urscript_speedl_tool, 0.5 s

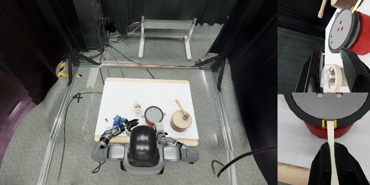R 130 1109 339, -13 69 71, 99 3 15, 7. L -13 1048 368, 89 15 44, 2 93 -36, 26. Camera 1224, 0 87 50, 100 0 0

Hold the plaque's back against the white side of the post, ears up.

speedl(in_tool([0.011, 0.000, 0.009, 0.00, 0.00, 0.00]), a=5) # right
rq_move(255) # right
speedl(in_tool([0.000, 0.000, 0.000, 0.00, 0.00, 0.00]), a=5) # left
rq_move(173) # left
